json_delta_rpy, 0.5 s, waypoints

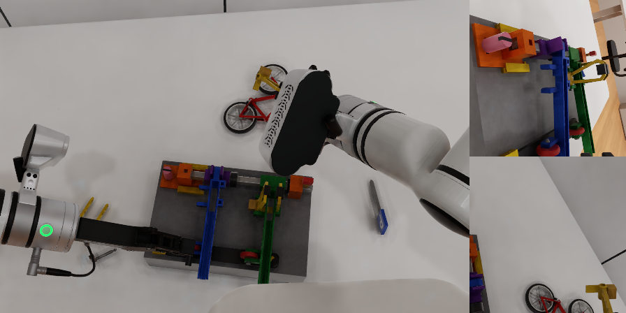R 441 -69 175, 69 29 -67, 72 -42 56, 8. L 267 81 118, -11 -87 -49, -25 -45 86, 13. Camera 87 33 753, 42 -4 -91, -10 -100 0

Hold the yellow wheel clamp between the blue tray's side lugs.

{"right": {"position": {"x": -17.6, "y": 56.4, "z": 23.7}, "rotation": {"roll": -26.5, "pitch": 4.4, "yaw": 20.5}, "grip": 0.00}, "left": {"position": {"x": 0.1, "y": -0.1, "z": 0.1}, "rotation": {"roll": 0.0, "pitch": 0.1, "yaw": 0.0}}}
